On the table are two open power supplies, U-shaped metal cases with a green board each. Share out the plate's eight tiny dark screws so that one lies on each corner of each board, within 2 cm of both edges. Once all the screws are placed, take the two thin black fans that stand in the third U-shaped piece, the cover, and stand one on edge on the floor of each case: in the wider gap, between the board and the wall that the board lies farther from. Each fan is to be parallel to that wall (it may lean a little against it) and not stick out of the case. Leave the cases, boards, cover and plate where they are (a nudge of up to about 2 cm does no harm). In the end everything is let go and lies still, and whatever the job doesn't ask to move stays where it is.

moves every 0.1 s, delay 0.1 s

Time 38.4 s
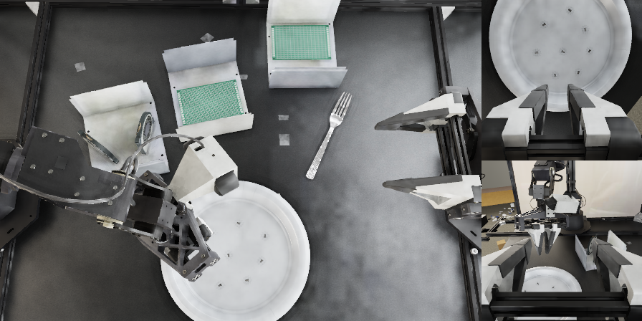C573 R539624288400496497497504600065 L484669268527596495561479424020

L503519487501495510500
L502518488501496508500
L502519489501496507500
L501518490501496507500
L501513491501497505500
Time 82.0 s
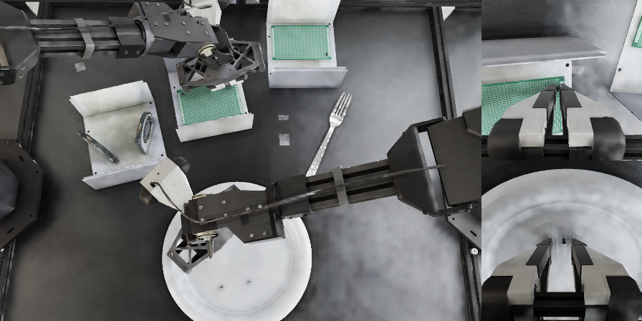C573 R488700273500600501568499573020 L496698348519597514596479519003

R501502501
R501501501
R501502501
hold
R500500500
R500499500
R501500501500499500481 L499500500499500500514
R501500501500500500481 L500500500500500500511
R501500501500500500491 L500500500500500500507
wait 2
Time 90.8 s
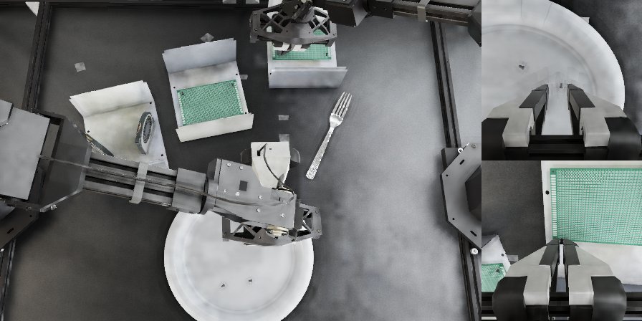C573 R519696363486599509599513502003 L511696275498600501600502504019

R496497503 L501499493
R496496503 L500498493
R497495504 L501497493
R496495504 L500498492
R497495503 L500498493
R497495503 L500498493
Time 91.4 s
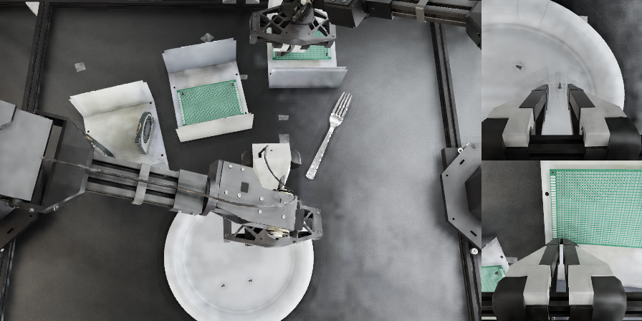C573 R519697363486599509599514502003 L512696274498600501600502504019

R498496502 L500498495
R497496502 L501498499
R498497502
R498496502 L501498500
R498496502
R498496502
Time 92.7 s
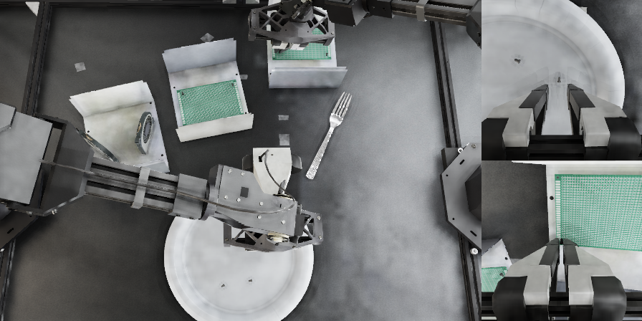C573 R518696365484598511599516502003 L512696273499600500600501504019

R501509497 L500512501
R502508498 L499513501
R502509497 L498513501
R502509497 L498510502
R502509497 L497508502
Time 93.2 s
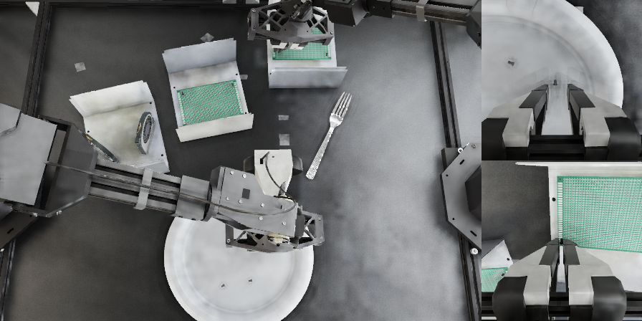C573 R518696365484598511599516502003 L513698272500600500600500504019

R502507497 L496508502
R502505498 L496508502
R502504498 L497506501
R502503498 L497504501
R501502499 L498502501
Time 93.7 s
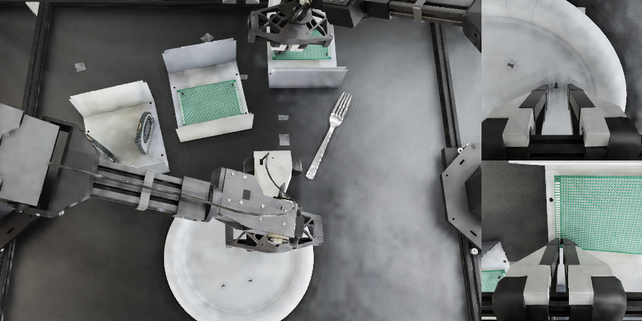C573 R518698364485598511599515502003 L513700272499600500600501504019

L498502501
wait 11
L500500500
L499498501
R500499500500500500514 L499498500500500501481
R500499500500500500511 L499499500500500501481
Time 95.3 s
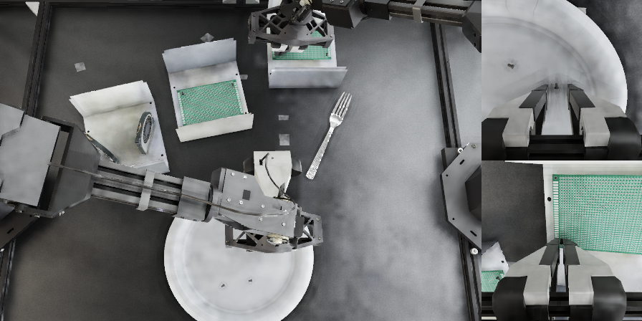C573 R519698364485598510599515502003 L513700272499600500600501504019

R500500500499500500507 L501499500500500500492
L502499500
L502499501
L502499500
L502499500
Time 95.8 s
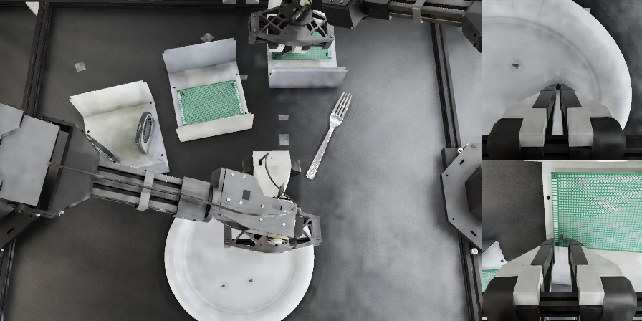C573 R519698364485598509599515502014 L512700272498600500600502504003

R500499502
R500499502
R498498501
hold
hold
hold
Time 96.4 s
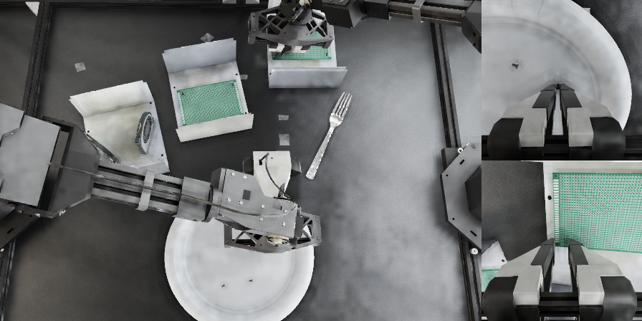C573 R518698364485598509599515502014 L512700272498600500600502503003

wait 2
R500497500 L501498500
R500494500 L501496500
R500488500 L500494500
R500481500 L499492500
R500469500 L496488499
R499458500 L493482499
R502453496 L487476499
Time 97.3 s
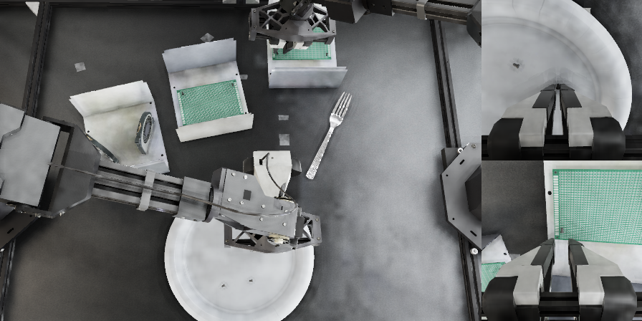C573 R519693363487599508599513502014 L511699273497600500600503503003

R505452493501499502500 L481474498
R505458493 L481477497
R510465485501496501506 L478478497499499499498
R516471476501493500506 L474478497
R521475468500492499500 L471477497
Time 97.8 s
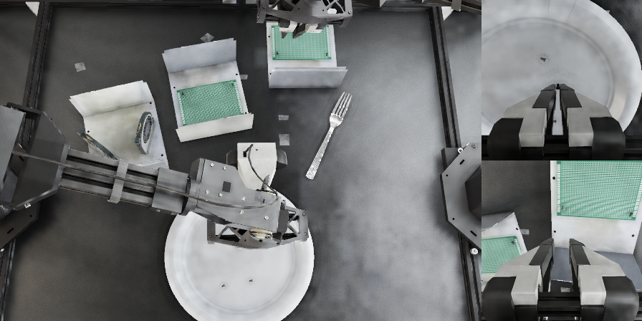C573 R522677361485599509599514505017 L504692273497600500600503504003

R515485474500494499500 L478483496499499499498
R515492470499492498500 L475484498499498500498
R518497465499488498500 L468482501499497500498
R519498459499485498500 L463479503498497499498
R513499469499490498500 L473484502
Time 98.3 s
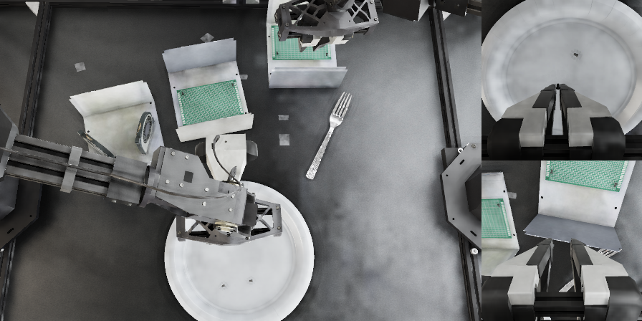C573 R530671349486599507598513518019 L493685274498600499600502506003

R511502467499490498500 L472486507499498500498
R512503462499488497500 L468486513499497500498
R512504455499485497500 L463483518498496500498
R509504467499489497500 L473488514498497500498
R507506467499489497500 L476491518499497501498
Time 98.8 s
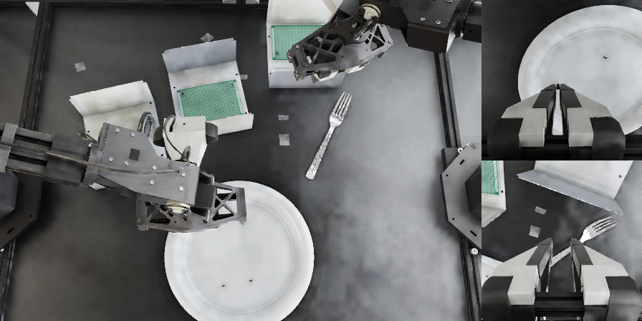C573 R534671335487599504593511535019 L482678278499600497600501509003

R507507464499488497500 L474491523499497501498
R506508455499485497500 L470489529498497501498
R504506467499489497500 L478493522498497501498
R501508468500489497500 L482495525499497501498
R499509465500488497500 L483496529499497501498
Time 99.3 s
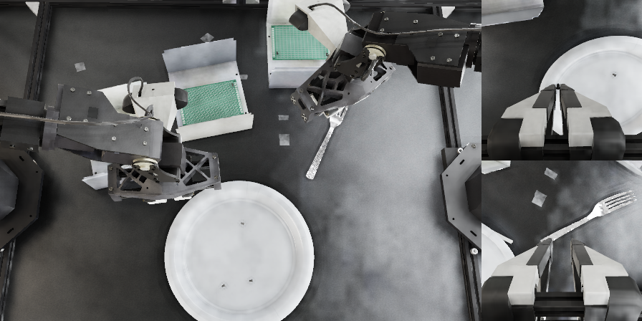C573 R534672321489599501586509550019 L473673288500600495599501512003

R497511456500485496500 L482495537498496501498
R499509468500489497500 L485497527498496502498
R496511470500489496500 L490499527498497502498
R492513468500488496500 L493500530498498502498
R487515461500485496500 L494499538498497501498
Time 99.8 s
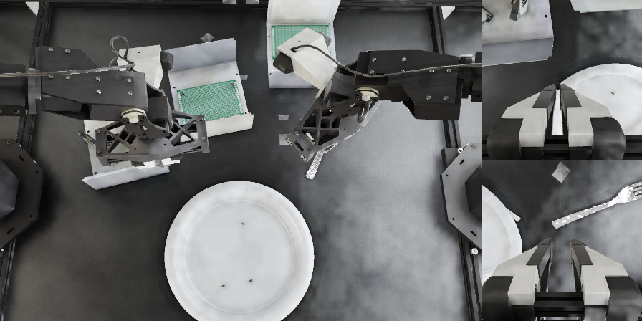C573 R532674308492600500577506564019 L469671300500600493599501515003

R489510471500488497500 L497499529499496500498
R486510475500489497500 L502502528499497501498
R481511474501488497500 L507505530498498501498
R476514467501485497500 L509506538498497501498
R484510474501489498500 L505505528498496501498
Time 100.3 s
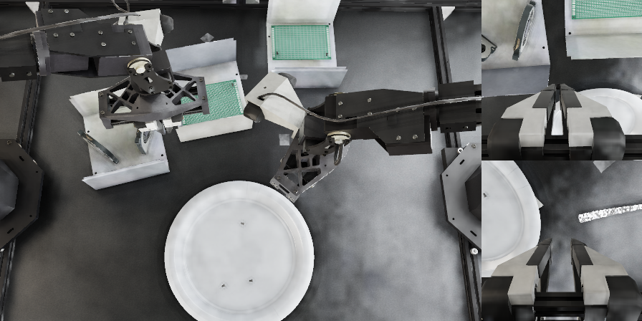C573 R525678296496600499563503577019 L470671315500600492598501518003

R482511478501490498500 L506512523498497501498
R477514479501489498500 L510519522
R472517475501486497500 L512525526
R481512480501490498500 L507518519
R479513482501493498500 L505523511
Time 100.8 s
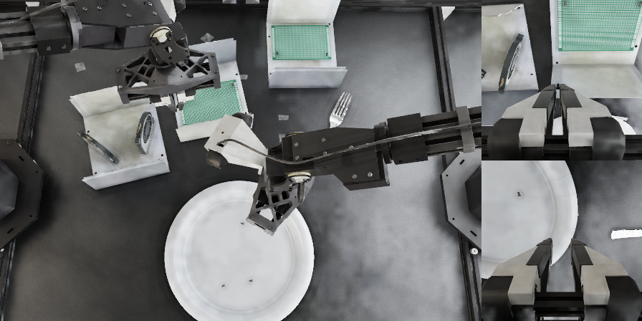C573 R515683287499600500549501587019 L473677326500600490598502520003

R477515484501494498500 L504528506
R476517483501494499500 L503531504
R486510487500496499500 L499522502
R488509490500497500500 L496520499
R489511492 L496520499
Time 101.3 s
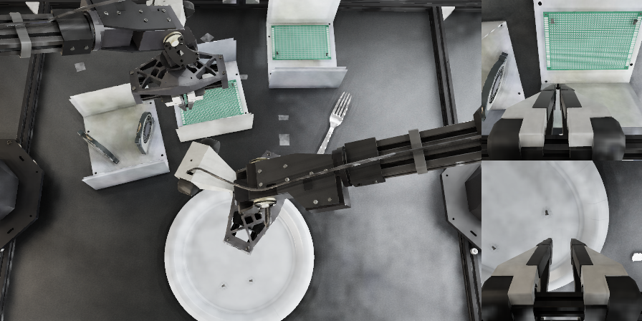C573 R506688282500600501543499590019 L476685329501600491598501520003

R489512492 L495522498
R491510491 L495519499
R493507491 L495515498
R495507493 L495514498
R496507494 L495513497
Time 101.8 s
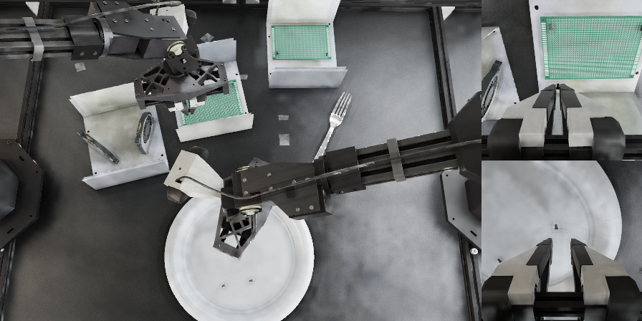C573 R502692280501600501542499591019 L476691329501600491598501520003

R497509495 L495514497
R497509495 L494514497
R498507495 L494513497
R498504495 L494509497
R499502495 L494507497
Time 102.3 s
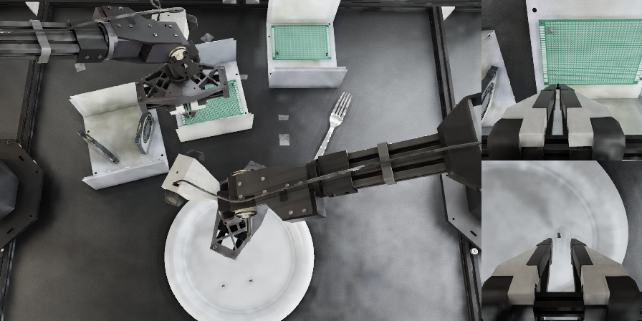C573 R501696280501600501541499591019 L476694329501600491598501520003

R500500495 L494506497
R500500495 L494506497
R500500495 L494506497
R500500496 L496504498
R500500498 L497502499
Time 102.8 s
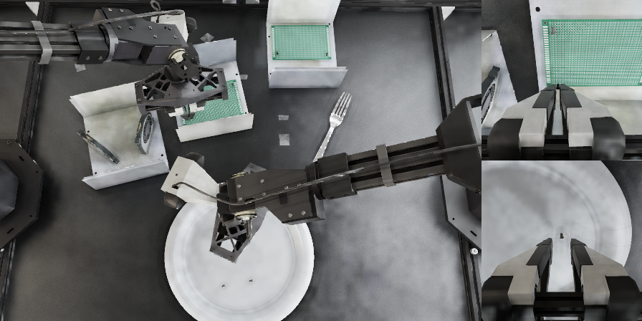C573 R501696279500600500541499591019 L475695329500600490598502520003

L498501500
hold
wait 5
R502504500 L499502498
R503507501 L500503497
R504509501 L500503496
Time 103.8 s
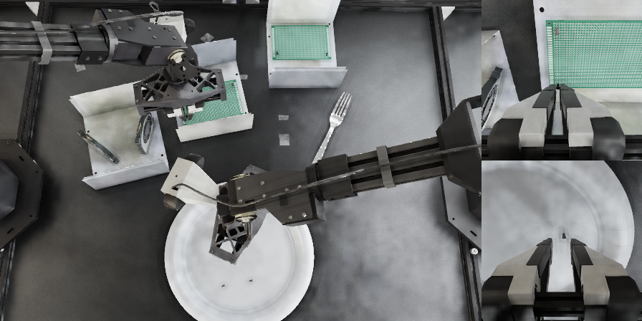C573 R500696278499600500541500591019 L474696329500599490598503521003

R506512501 L501504496
R505512501 L501506497
R505513501 L501506498
R505512501 L501505498
R506509501 L501504497
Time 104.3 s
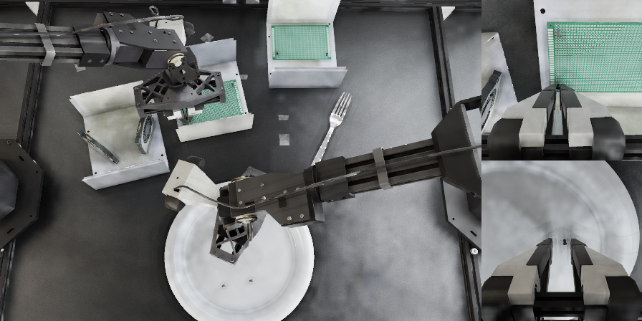C573 R500699278499600500541500591019 L474698328500599490598503521003

R505506501 L502501498
R506505501 L502500498
R505504501 L502500498
R505504502 L502500498
R505504501 L502499498
R504503502 L502499498
R505504501 L501500498
R504503501 L502499498
R504503501
R504503501
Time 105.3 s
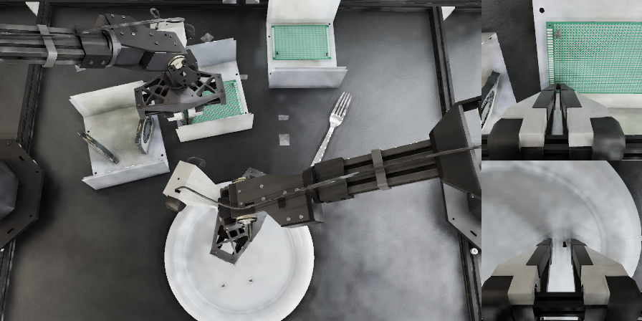C573 R500700278499600500541500591019 L474699328500599490598502521003

R504503501
R504503501
R504503501
R504503501
R504503501
R504503501
R504503501
R504501501
R504499501
R504499501500499498481 L500500500500499500514
R504500502500499498481 L500500500500499500511
R503500502500500498492 L499500501500500500507
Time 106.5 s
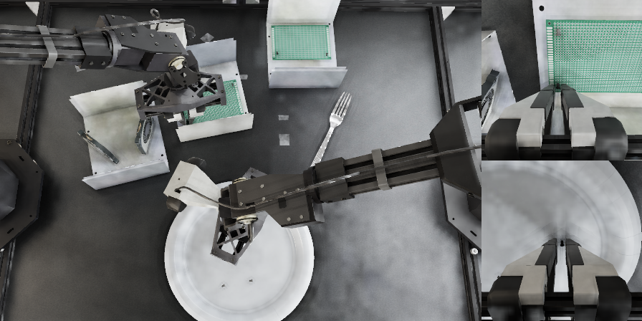C573 R501700278499600500541500591006 L474699328500599490598503521009

R502500501
hold
hold
hold
hold
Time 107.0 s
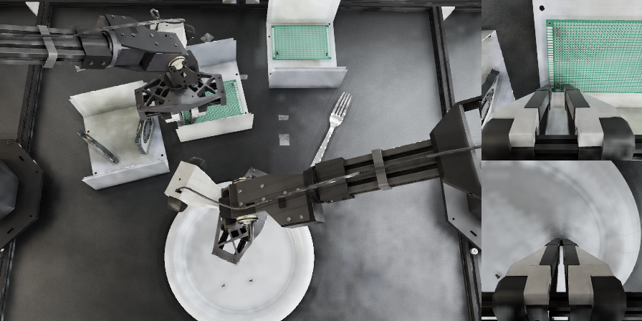C573 R502700278501600500541499591003 L474699328500599490598503521013

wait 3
R499498500
R499496500
R500494501
R500492501
R501486503 L500497500
R504481504 L500495500
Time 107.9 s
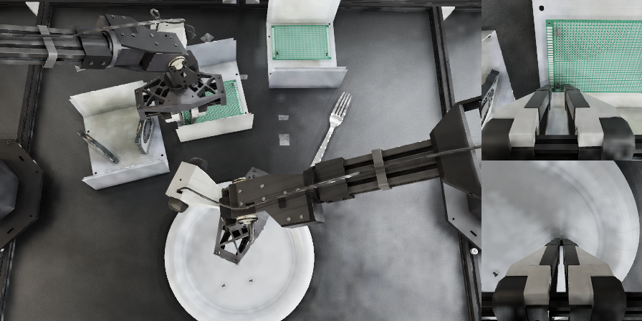C573 R503700278503600501541498591003 L474699328500599490598503521013

R510474510500501503498 L500488501
R517472514501502503498 L501482501
R523472520501505504498 L503472503501500498507
R527474523501507504498 L504467503501500498507
R521479520501506504498 L503471503
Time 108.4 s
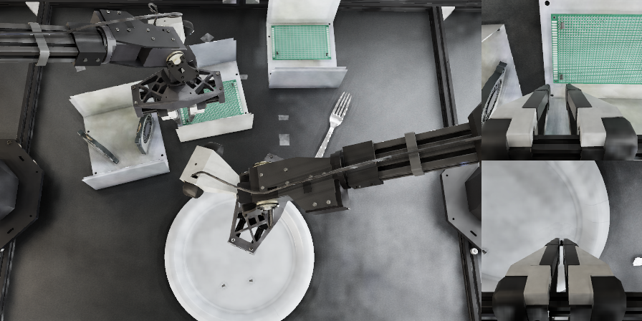C573 R509691283501600501543499590003 L474694327499599489598504520017

R522482522502509504498 L503469503
R524483525502512505498 L504465502
R526483527503513506498 L503461502
R525484531503514506498 L505458496502504499500
R524486532503515505498 L505457490502508499500
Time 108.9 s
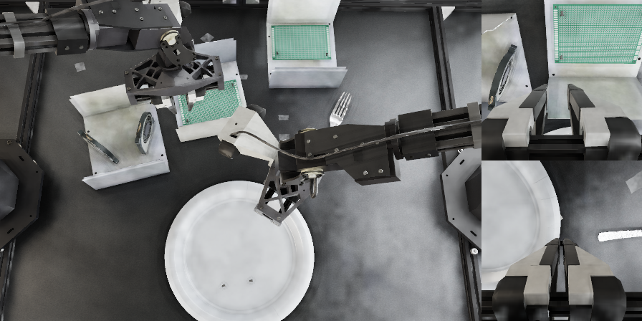C573 R520684293496600504556499583003 L474681327499599489598504520019

R524488532503515505498 L507456484502510499500
R524489533504515505498 L509468476502513499500
R523490535505515505498 L511480469502515499500
R521491534505514505498 L511487467502515498500
R520492536504514504498 L511491466502515498500
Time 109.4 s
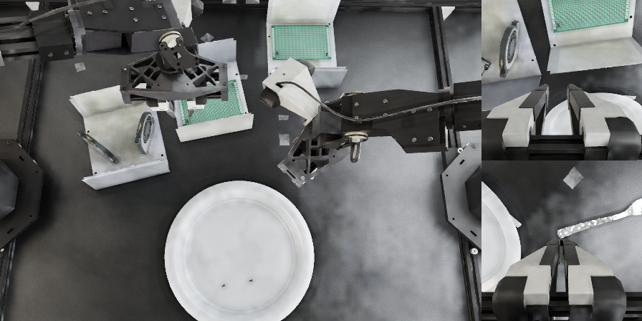C573 R530679307490599512573499569003 L476670318496600491600504503019

R519493537505515504498 L511494467502516498500
R518494536505515503498 L510496468502515498500
R516495537505514503498 L510498467502515498500
R515495539505515503498 L511500466502516499500
R515496538505515503498 L510502466502516499500
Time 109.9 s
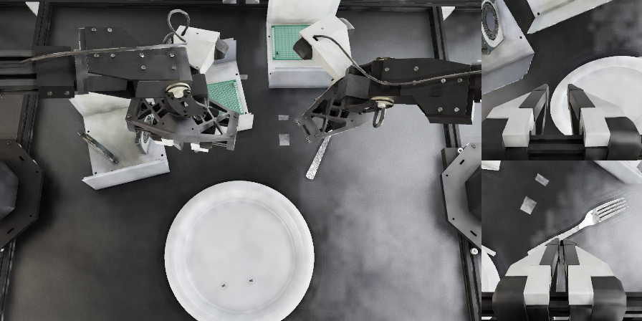C573 R537676322489597521586499552003 L479669303496600493598503480019

R513497539505514503498 L511504466502516499500
R512497540506514503498 L511507466502515499500
R511497539505514503498 L511507468502515499500
R509498539506514502498 L511508467501515499500
R506498541506515502498 L512509466501516499500
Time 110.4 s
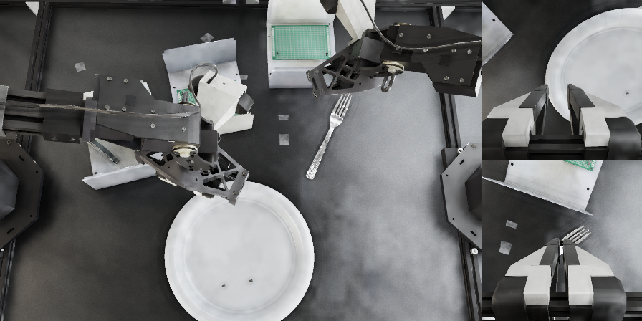C573 R543675339491595530595499532003 L483671288495600496590503458019

R503498541506514502498 L511510468502515499500
R501499542506513501498 L511510468502515498500
R500500545506513501498 L511511468502515498500
R499501546506513501498 L511512467501515498500
R496506545505510502498 L511514467501515499500
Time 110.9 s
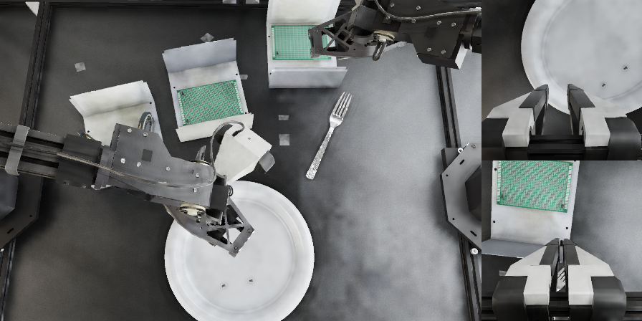C573 R545675356497592539599498512003 L486676275496600499578503438019

R495511543504508501498 L512515467501515499500
R494515542503507501498 L511516468501514498500
R494520535503504501498 L511519468501513498500
R495524528502502501498 L510521470501511498500
R496524522 L510519474501508498500
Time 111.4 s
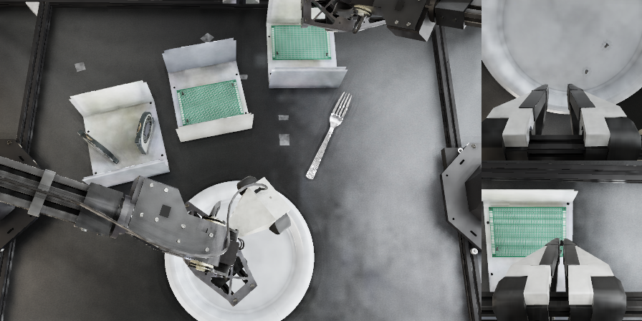C573 R544682372501591542600498502003 L489683261497600501564503423019

R496521516 L508518481501505499500
R497517512 L507516486500503499500
R497514509 L506514490
R498511508 L506510492
R498507508 L505507492
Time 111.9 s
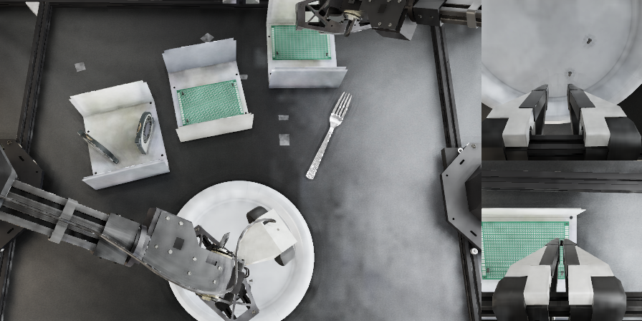C573 R543691376501590543600498502003 L491691254497600502559503419019

R498506507 L504506493
R498506506 L503507494
R498505506 L504507495
R499505506 L503508496
R498504505 L502506496
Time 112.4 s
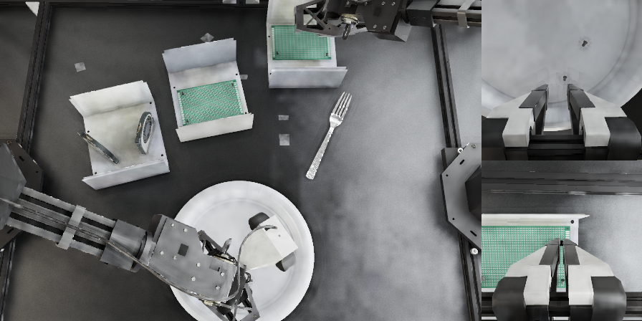C573 R543695378501590543600498502003 L492694253498600501558502419019

R498501505 L502503497
R499500504 L501502498
R498498503 L501502498
R499498504 L501501498
R498498503 L500501498
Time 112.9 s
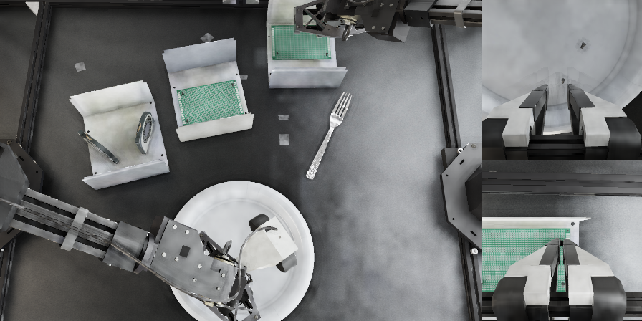C573 R543696378501590543600498502003 L492695253498600501558502419019

R498499502 L501501498
L500501498
L500501498
hold
hold
